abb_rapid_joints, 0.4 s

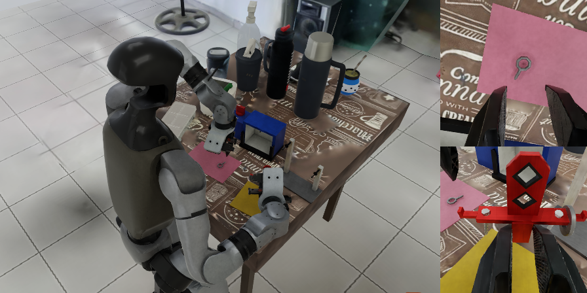R joints 6 -39 -9 -17 29 15 52, 252 -139 84, 57 76 -30, 80 -60 -1, 14. L joints -117 37 -117 -10 -28 11 -54, 233 35 60, -5 0 -100, -52 85 3, 31. Camera -240 -574 864, 43 56 -71, 79 -61 0
T_ROB_R: MoveAbsJ [5.5,-39.2,-8.6,-17.1,28.6,14.5,51.7], vmax, fine, tool0;
T_ROB_R: g_MoveTo 13.9;
T_ROB_L: MoveAbsJ [-116.8,37.0,-117.2,-10.3,-27.7,10.9,-54.0], vmax, fine, tool0;
T_ROB_L: g_MoveTo 30.6;

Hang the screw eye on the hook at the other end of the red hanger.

T_ROB_R: MoveAbsJ [5.6,-39.3,-8.6,-16.9,28.6,14.4,51.8], vmax, fine, tool0;
T_ROB_R: g_MoveTo 0.0;
T_ROB_L: MoveAbsJ [-115.7,36.2,-118.4,-11.4,-24.5,10.8,-51.5], vmax, fine, tool0;
T_ROB_L: g_MoveTo 30.5;
